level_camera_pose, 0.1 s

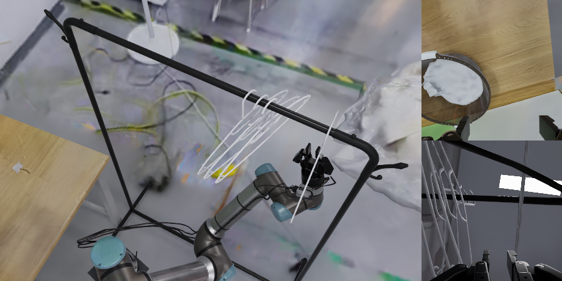R 332 1186 730, -17 -98 11, 84 -20 -51, 27. L -1038 1235 238, -37 88 30, -64 -1 -77, 87. Camera 1671, 1 84 54, 100 -1 0
R583797432483402511584480449027 L241809309463588530436499423087

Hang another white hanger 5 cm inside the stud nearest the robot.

R559796441494400506579492439026 L241809309463588530436499423088
